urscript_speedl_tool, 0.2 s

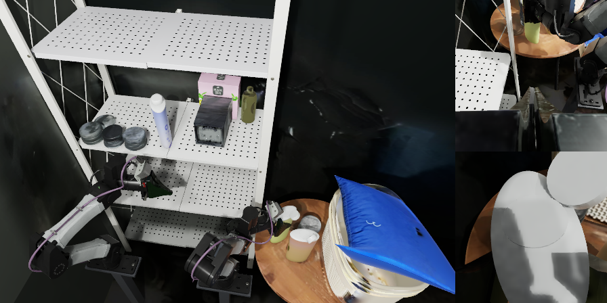R 236 1096 648, 93 6 37, 37 1 -93, 48. L -212 927 663, 100 9 -4, -4 -1 -100, 0. Camera 1234, 0 73 68, 100 0 0

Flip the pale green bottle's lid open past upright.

speedl(in_tool([0.000, 0.000, 0.000, -0.01, 0.01, 0.02]), a=5) # right
rq_move(46) # right
speedl(in_tool([0.000, 0.000, 0.000, 0.00, 0.00, 0.00]), a=5) # left
rq_move(255) # left
